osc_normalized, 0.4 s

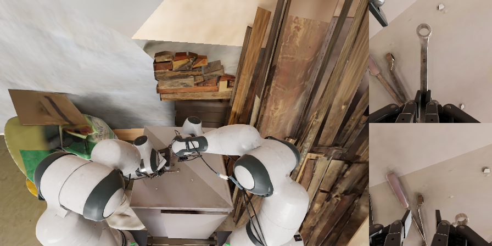R 462 27 111, -10 23 -97, -90 -43 -1, 40. L 382 124 78, -2 -23 -97, -100 -7 3, 11. Camera -61 11 1107, 63 -2 -78, 1 -100 3

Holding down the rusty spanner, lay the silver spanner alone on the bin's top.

[-0.077, -0.136, 0.154, 0.007, -0.006, -0.002, -0.99, -0.184, -0.228, -0.009, 0.017, -0.006, -0.038, 1.00]
